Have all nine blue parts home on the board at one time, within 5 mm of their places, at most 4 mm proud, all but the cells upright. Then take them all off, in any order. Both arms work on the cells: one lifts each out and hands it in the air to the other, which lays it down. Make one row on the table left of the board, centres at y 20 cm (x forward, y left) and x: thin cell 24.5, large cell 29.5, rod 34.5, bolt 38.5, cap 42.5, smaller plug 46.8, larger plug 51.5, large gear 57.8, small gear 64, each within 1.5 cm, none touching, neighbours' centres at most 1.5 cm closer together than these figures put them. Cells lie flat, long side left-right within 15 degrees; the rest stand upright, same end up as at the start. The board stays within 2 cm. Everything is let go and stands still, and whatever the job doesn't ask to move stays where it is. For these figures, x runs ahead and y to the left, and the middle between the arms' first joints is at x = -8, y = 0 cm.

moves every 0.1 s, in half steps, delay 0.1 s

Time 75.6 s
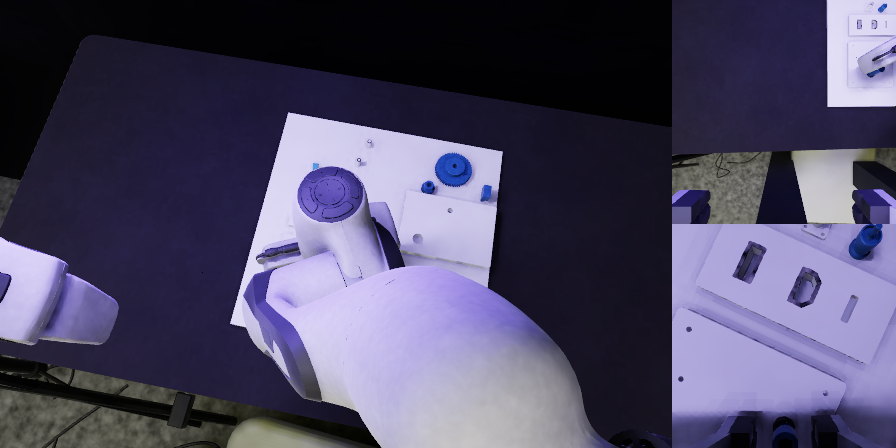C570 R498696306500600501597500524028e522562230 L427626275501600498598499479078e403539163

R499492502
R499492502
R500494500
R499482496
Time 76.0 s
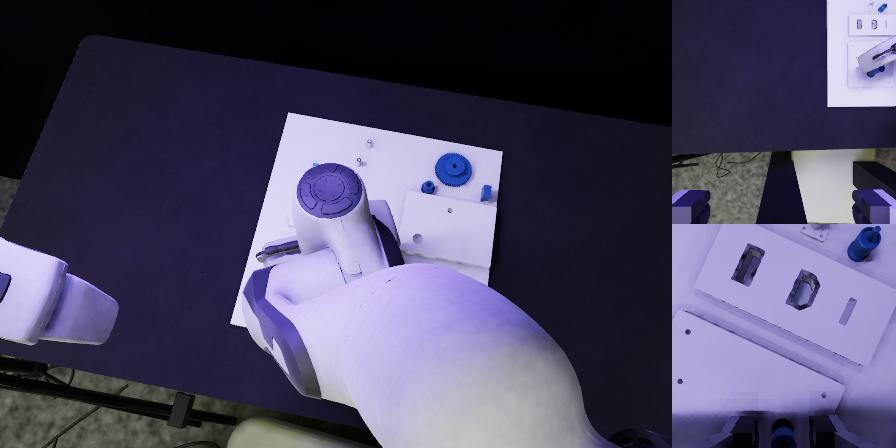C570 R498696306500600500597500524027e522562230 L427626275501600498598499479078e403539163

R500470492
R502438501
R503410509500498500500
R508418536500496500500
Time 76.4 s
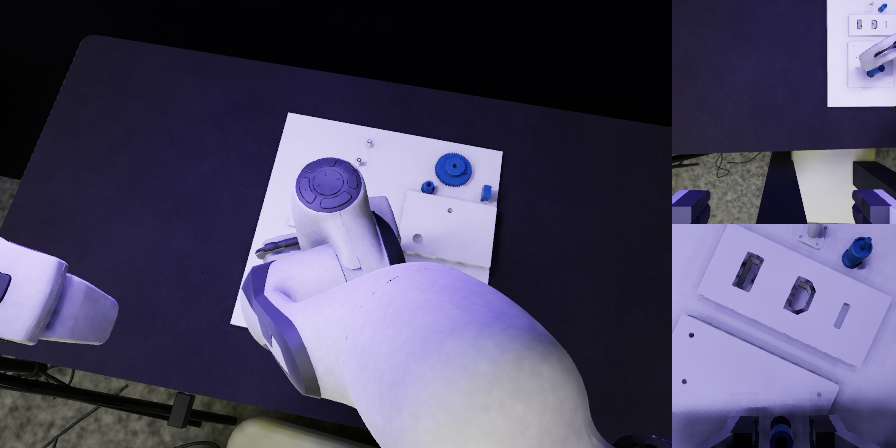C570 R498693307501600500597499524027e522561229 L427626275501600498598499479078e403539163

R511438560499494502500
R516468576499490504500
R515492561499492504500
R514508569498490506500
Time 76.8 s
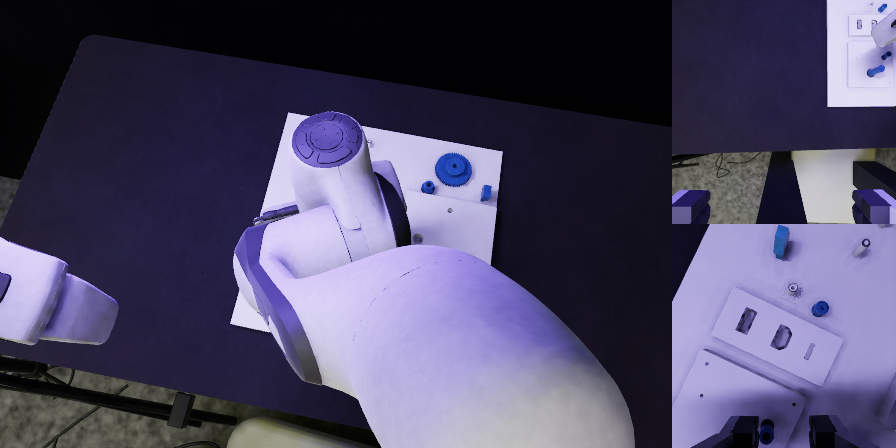C570 R500683316503600501597497525027e523559227 L427626275501600498598499479078e403539163

R511516573498490506500
R510516576498490506500
R508514569498492506500
R505520558498492506500
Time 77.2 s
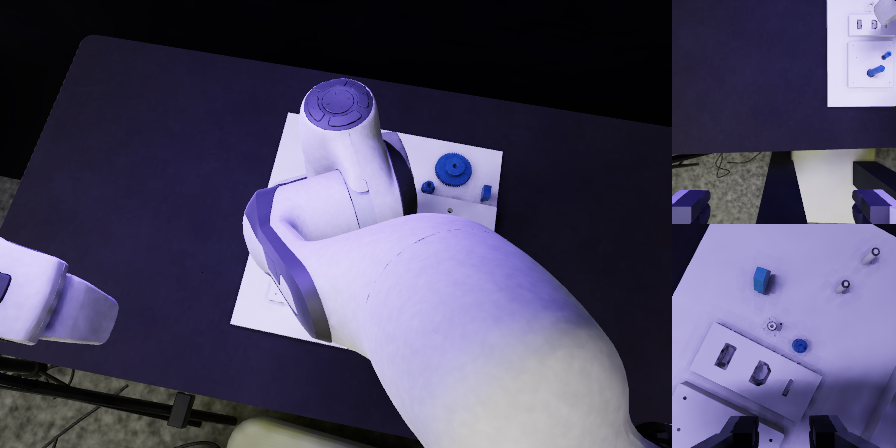C570 R502683325503600501596497528027e524564231 L427626275501600498598499479078e403539163

R503524545498492506500
R499526535498494506500
R499526529498494506500
R499522525500494506500
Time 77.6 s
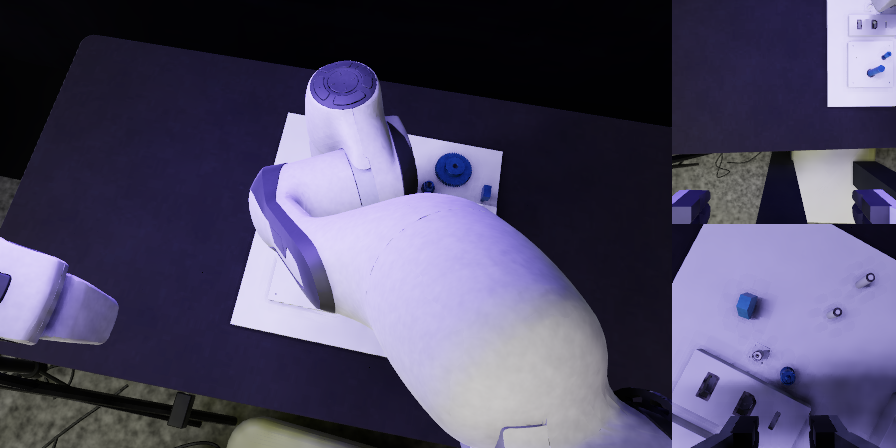C570 R503685331503600500596497529027e524568235 L427626275501600498598499479078e403539163

R500518521500494506500
R501516517500494506500
R500518513500494506500
R500520508498494506500
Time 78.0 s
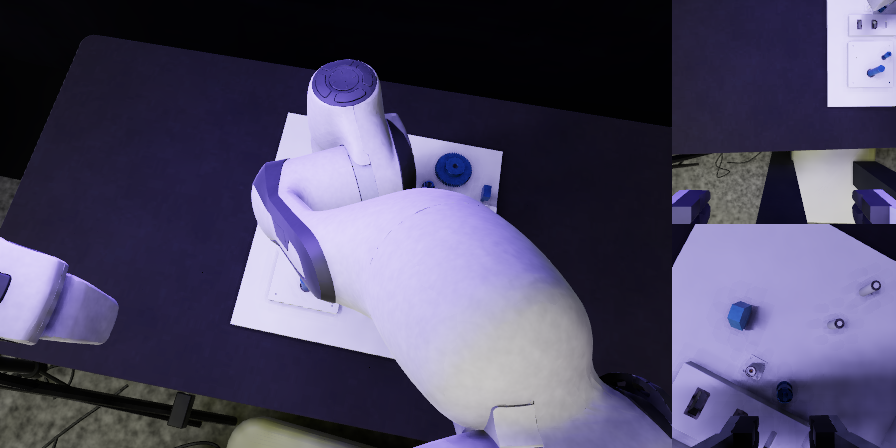C570 R504688334502600500596498529027e524572237 L427626275501600498598499479078e403539163

R498516506498496506500
R498510506501496504500
R498506506501496504500
R498502506501496504500
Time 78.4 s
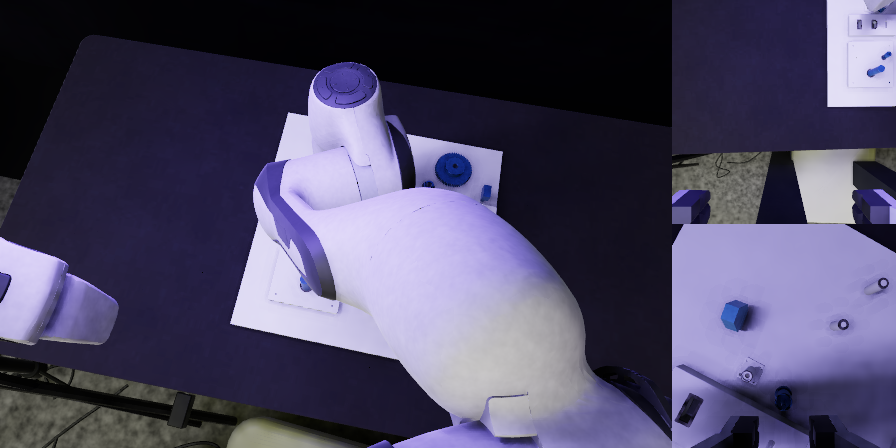C570 R504690334502600500596498529027e524574238 L427626275501600498598499479078e403539163

R498502506501496504500
R499502504501496504500
R499502504501496504500
R497502503
R497502501
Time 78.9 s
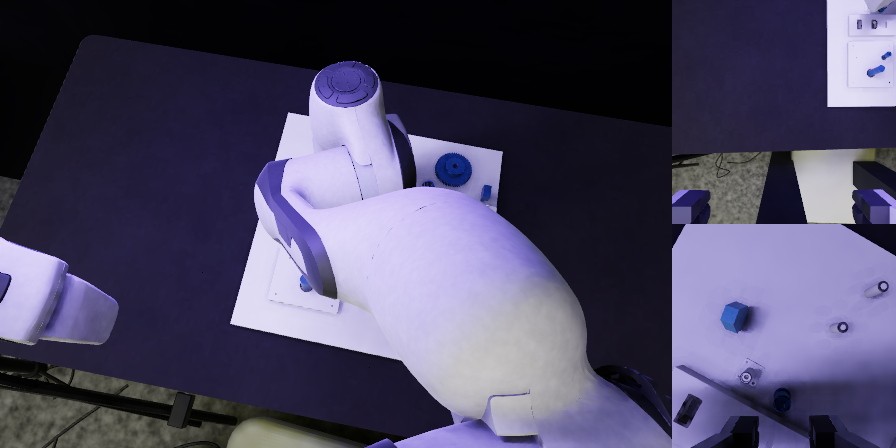C570 R504690335502600500595498531027e525574238 L427626275501600498598499479078e403539163

hold
hold
hold
hold
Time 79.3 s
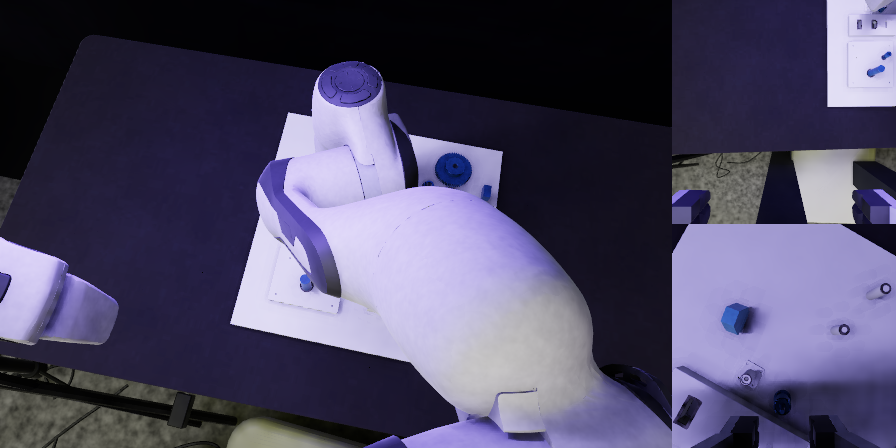C570 R504690335501600500595499531027e525574239 L427626275501600498598499479078e403539163

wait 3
R499512497
R501522498
R500528500
R500528500
R499526502
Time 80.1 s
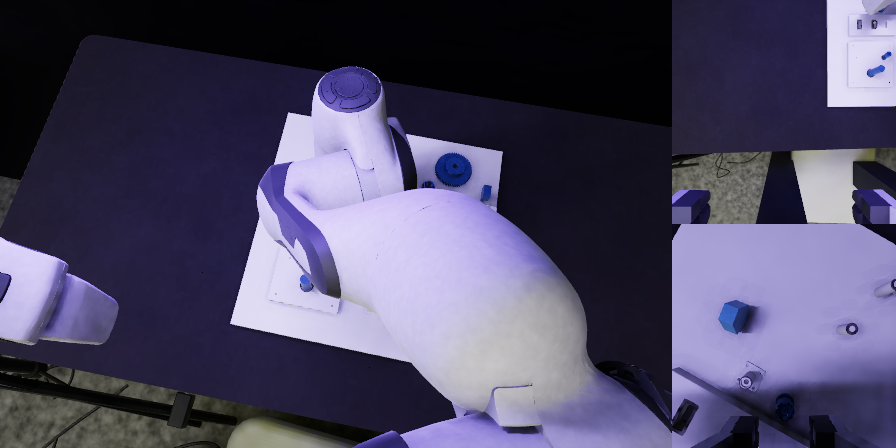C570 R503692335500600500595500532027e525575239 L427626275501600498598499479078e403539163

R501522504
R503518505
R503516505
R503510505
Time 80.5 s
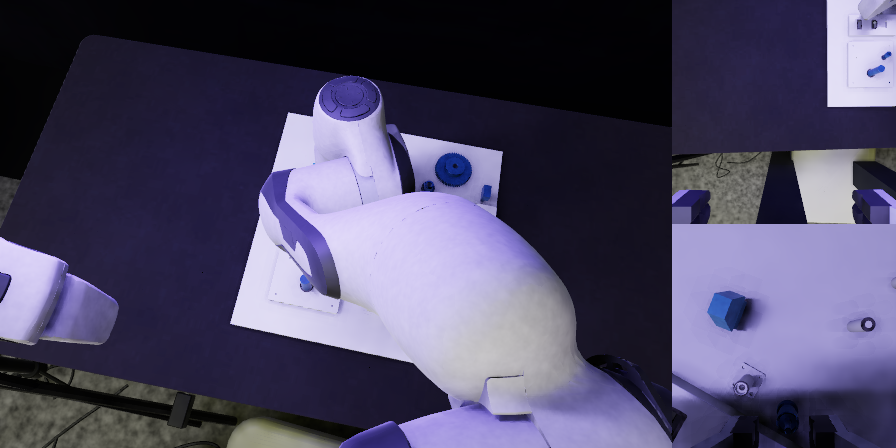C570 R503697334500600500595500531027e525577240 L427626275501600498598499479078e403539163

R503506505
R503502505
R503500505
R503500505
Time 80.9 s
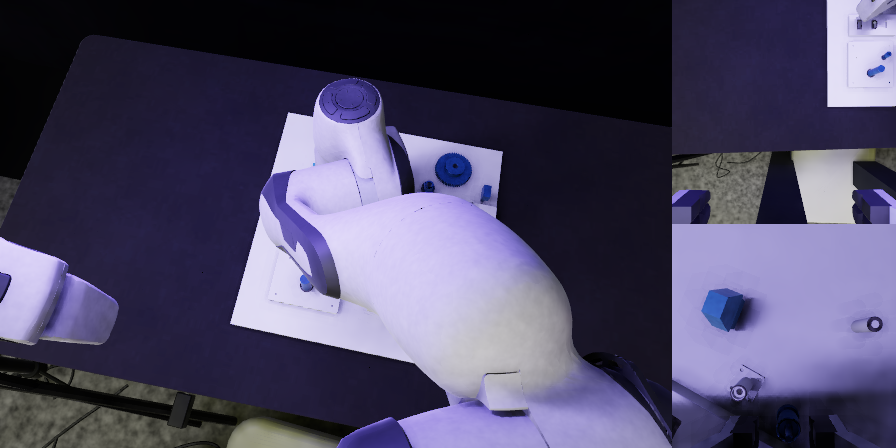C570 R503698334500600500595500531027e525578241 L427626275501600498598499479078e403539163

R503500503
hold
hold
hold
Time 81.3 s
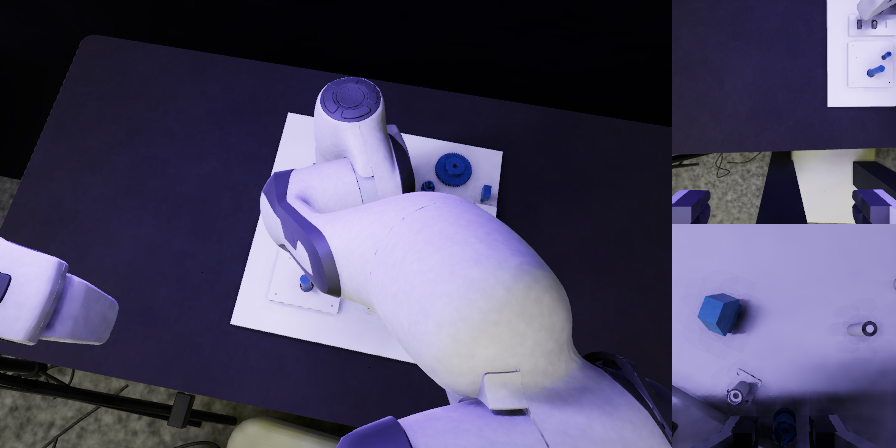C570 R504698335500600500595500531027e525578241 L427626275501600498598499479078e403539163

hold
R498500499500500500473
R498500499500500500473
R498500499500500500488
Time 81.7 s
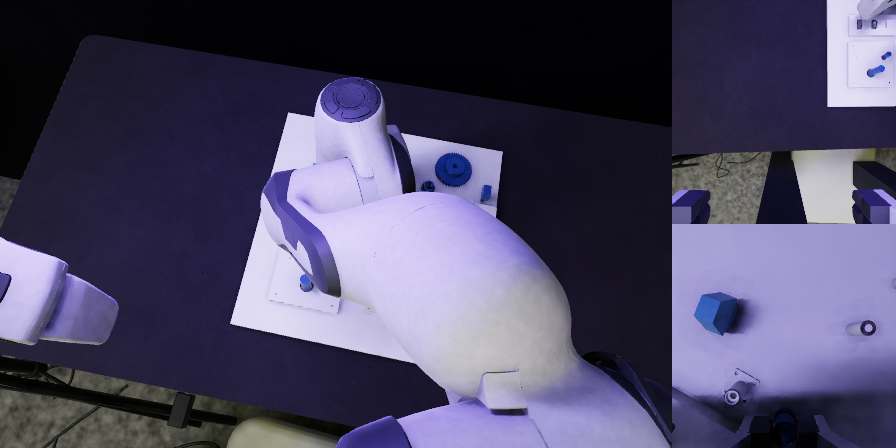C570 R504698335500600500595500531012e525578241 L427626275501600498598499479078e403539163

R500500500500500500490
R500498500500500500490
R500498500500500500490
R500502500
R500504500
R500504500
R500504500
R500504500
R500504500
R498504499
R498504499
R499504497
R501504498
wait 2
R501496496
R500490494
R500478492
R500466492
R495440494500504500490
R492414498498508499490
R486416498497524501490
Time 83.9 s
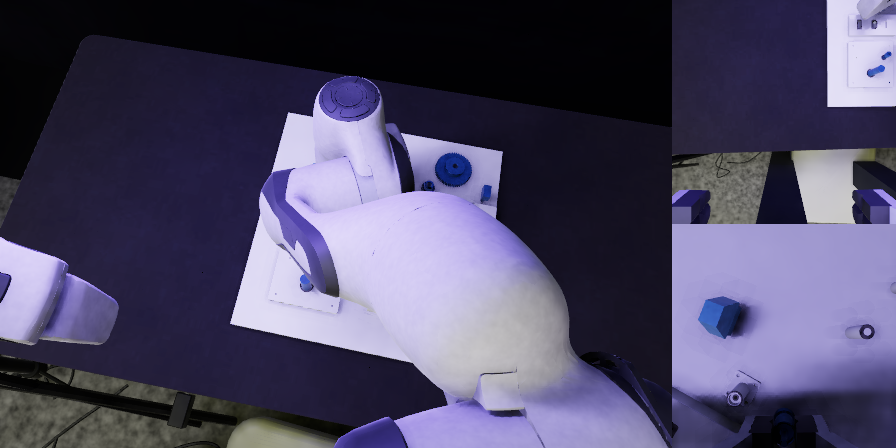C570 R503696335500600501595499531011e525578240 L427626275501600498598499479078e403539163

R482428497498538499490
R480448496498548499490
R478468495498554499490
R480478498498554499490
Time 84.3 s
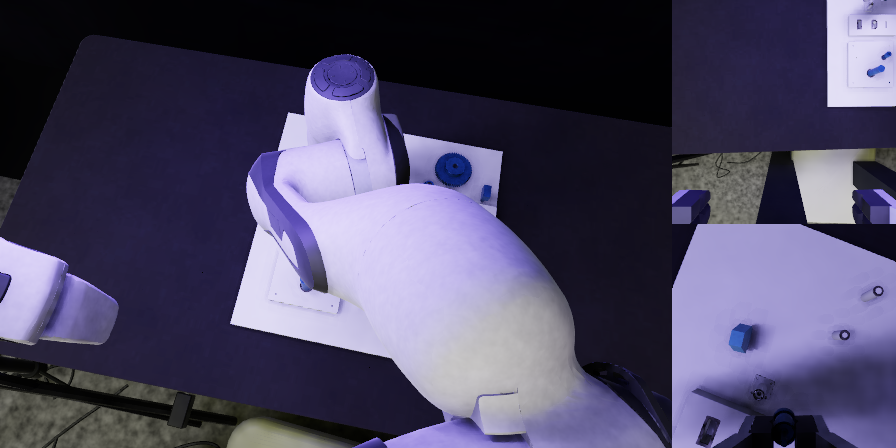C570 R500689336500600501599500515011e523575238 L427626275501600498598499479078e403539163

R481482500498554499490
R489482501498538499490
R491484501498534499490
R495488503498532499490
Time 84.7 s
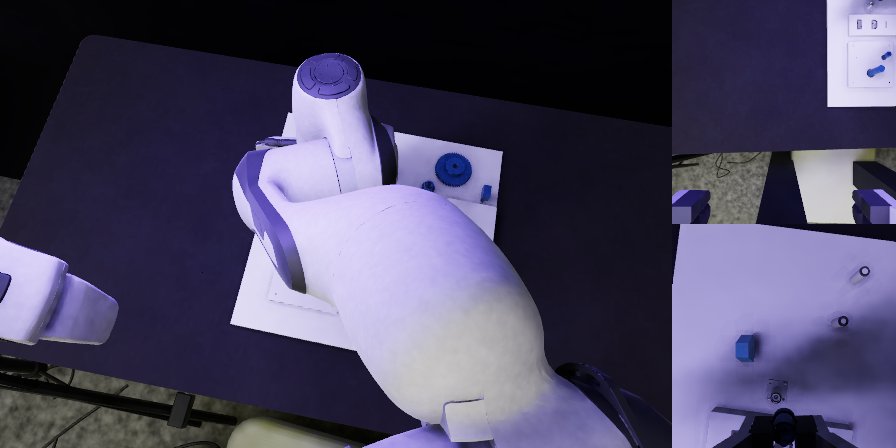C570 R497688336500600501600500492011e520575238 L427626275501600498598499479078e403539163

R495496503498524499490
R495502503498516499490
R495506503498510499490
R497502503498508499490
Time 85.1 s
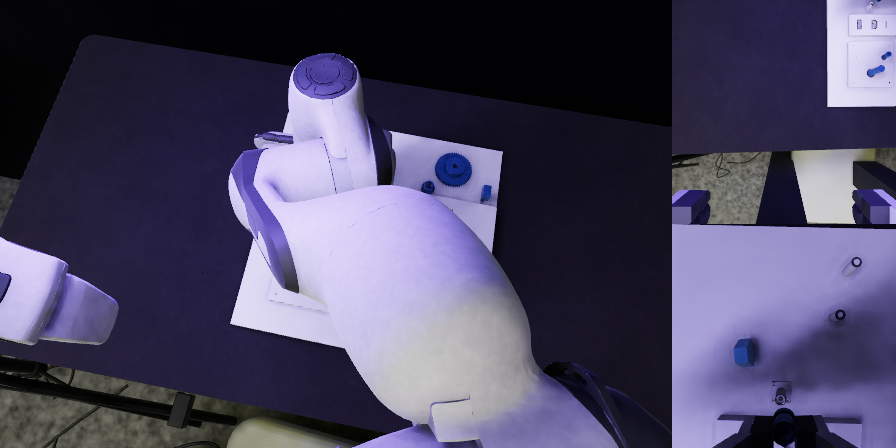C570 R496689337500600500599500483011e519575238 L427626275501600498598499479078e403539163

R499496504500506500490
R499492504500506500490
R501488504
R501486504
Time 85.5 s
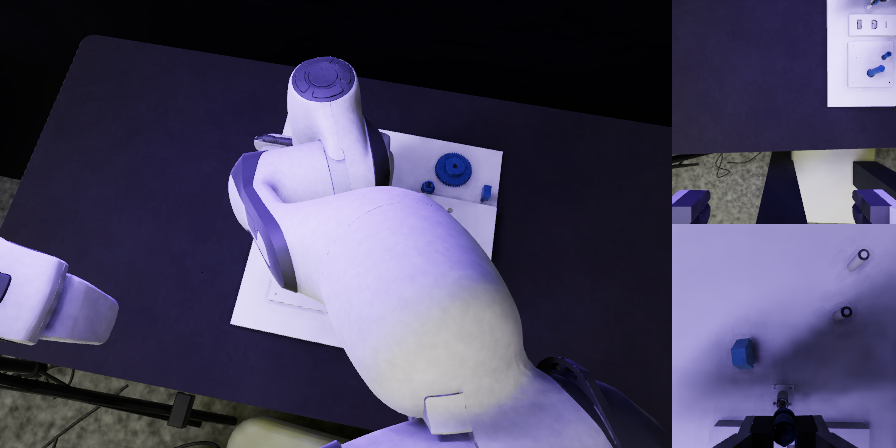C570 R496691337500600500598500482011e518577239 L427626275501600498598499479078e403539163

R499486502
R500488500
R501490498
R501492496
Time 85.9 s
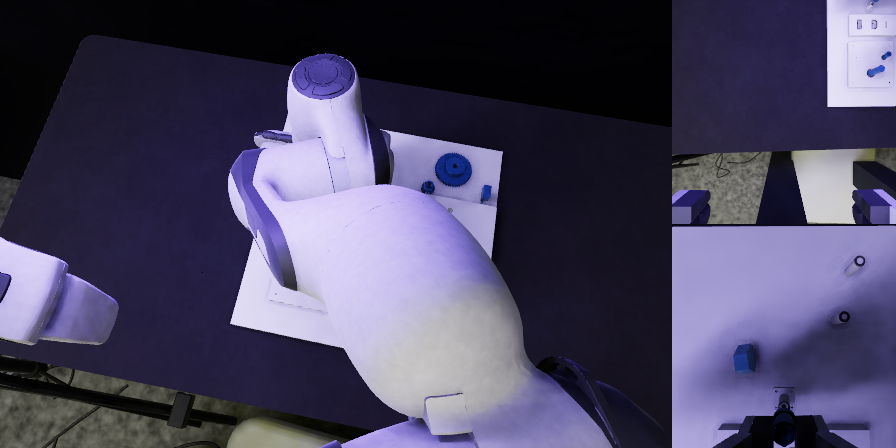C570 R496690337500600501598500480011e518577239 L427626275501600498598499479078e403539163

R501494496
R501494496
R501494496
R501494496
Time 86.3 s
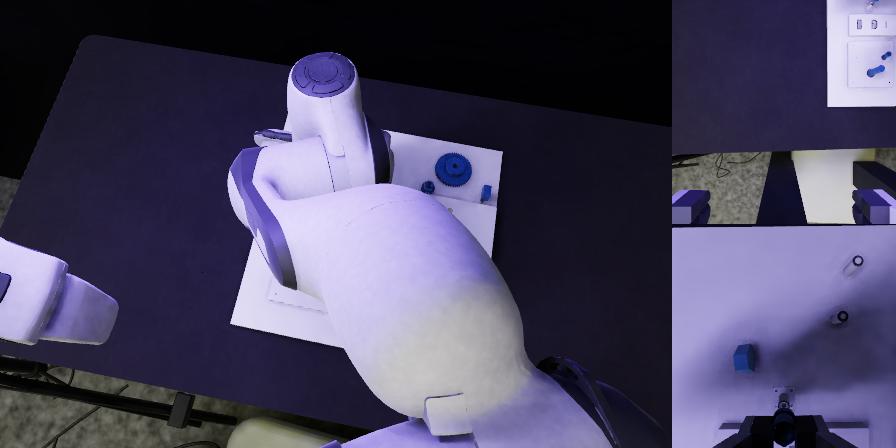C570 R496690337500600500598500480011e518576239 L427626275501600498598499479078e403539163

R501496496
R501498496
R501500496
R501502496
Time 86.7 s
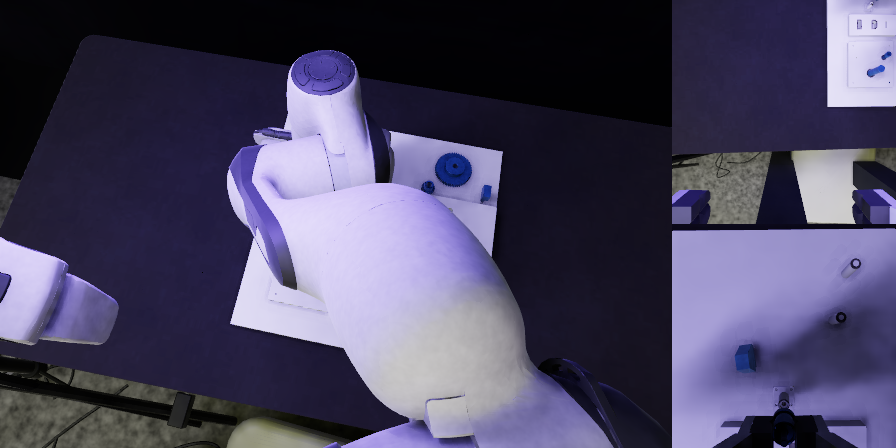C570 R496689337500600500598500480011e518576239 L427626275501600498598499479078e403539163

R501502496
R499502496
R499500496
hold
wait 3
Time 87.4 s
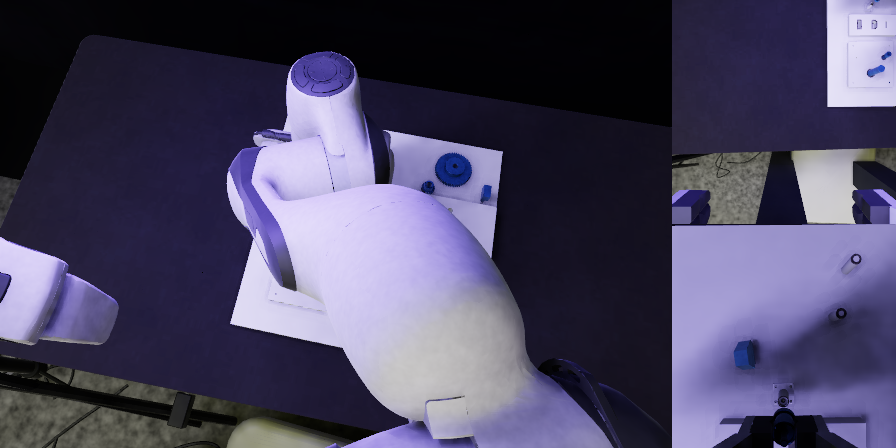C570 R496689337500600500598500480011e518576238 L427626275501600498598499479078e403539163

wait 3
R501508503
R501514503
R499518502
R499522504
R498524506
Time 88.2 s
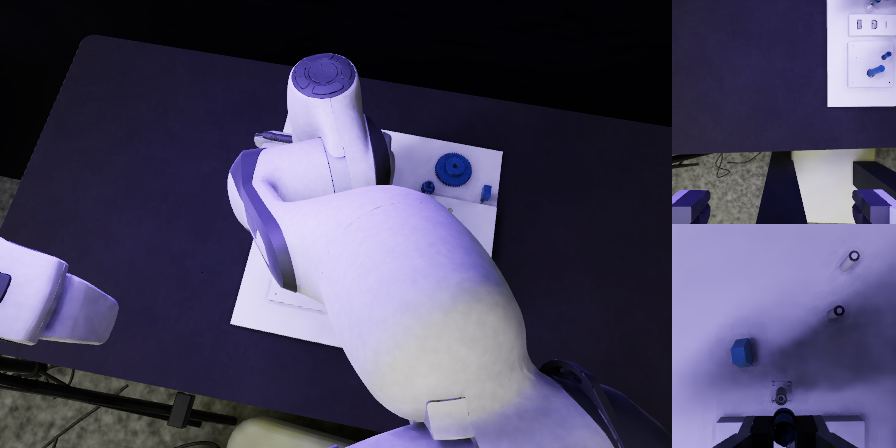C570 R496690336500600499598500480011e518576238 L427626275501600498598499479078e403539163

R498524508
R498524508
R497526510
R497524510
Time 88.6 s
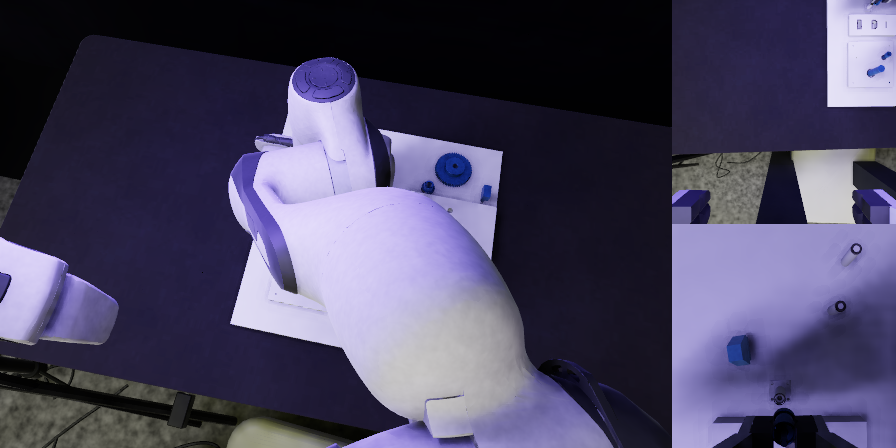C570 R496691336500600499598500480011e518576238 L427626275501600498598499479078e403539163

R497524510
R498520512
R498518514
R497518516
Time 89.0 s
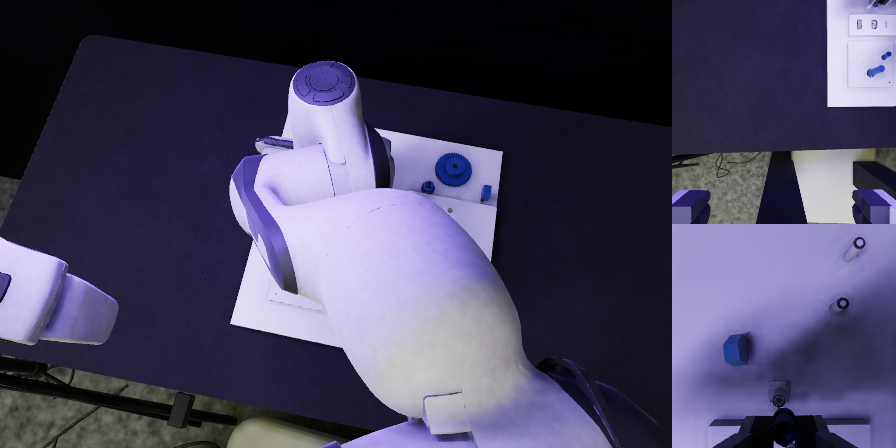C570 R496692336500600499598500480011e518576239 L427626275501600498598499479078e403539163

R495518517
R494518519
R493520521
R495518522
R495518522
R495518522
R495516522
R495516522
R496516520
R496512513
